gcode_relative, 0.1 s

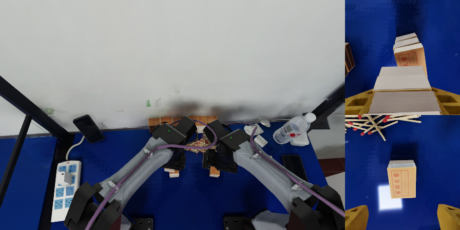R 208 -119 82, -1 -1 -100, -17 -99 1, 65. L 209 60 121, -1 1 -100, -17 -98 0, 36. Camera 23 53 846, 47 0 -88, -2 -100 -1

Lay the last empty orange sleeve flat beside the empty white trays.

T1 G91 G1 X0.5 Y-0.7 Z-1.0 A0.0 B0.0 C0.0 S65.8
T2 G91 G1 X-0.4 Y0.4 Z-0.5 A0.0 B0.0 C0.0 S31.1
